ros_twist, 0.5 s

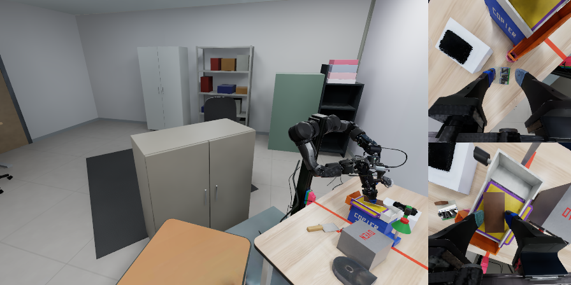R 350 46 168, 41 17 -90, 38 -93 0, 40. L 282 200 173, 31 -36 -88, -78 -62 -1, 40. Camera 590 -1112 843, -76 52 -39, 56 83 0

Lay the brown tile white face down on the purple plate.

right_twist: {linear: {x: 0.001, y: 0.000, z: -0.023}, angular: {x: 0.00, y: 0.00, z: 0.00}}
right_gripper: {position: 0.033}
left_twist: {linear: {x: 0.000, y: 0.000, z: 0.000}, angular: {x: 0.00, y: 0.00, z: 0.00}}
left_gripper: {position: 0.040}
